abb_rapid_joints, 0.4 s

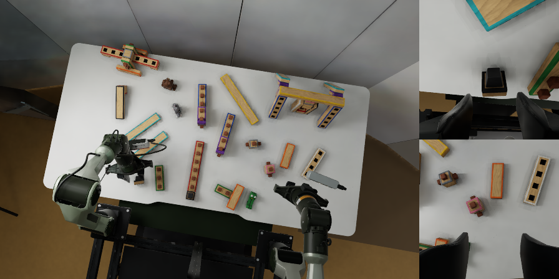R joints 1 61 -39 1 51 8, 229 -297 218, 35 5 -94, -11 -99 -9, 45. L joints -7 106 -41 -15 57 -12, 162 245 52, -46 -16 -87, 32 -95 1, 46. Camera 210 -23 1295, 11 2 -99, 18 -98 0
T_ROB_R: MoveAbsJ [0.8,60.7,-39.5,1.3,51.2,7.9], vmax, fine, tool0;
T_ROB_R: g_MoveTo 45.4;
T_ROB_L: MoveAbsJ [-6.5,105.6,-41.5,-15.1,56.9,-12.4], vmax, fine, tool0;
T_ROB_L: g_MoveTo 45.8;

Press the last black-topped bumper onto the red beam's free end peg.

T_ROB_R: MoveAbsJ [-4.7,54.7,-38.3,-0.1,52.0,3.4], vmax, fine, tool0;
T_ROB_R: g_MoveTo 46.5;
T_ROB_L: MoveAbsJ [-7.2,106.8,-41.1,-15.5,56.3,-13.0], vmax, fine, tool0;
T_ROB_L: g_MoveTo 46.0;
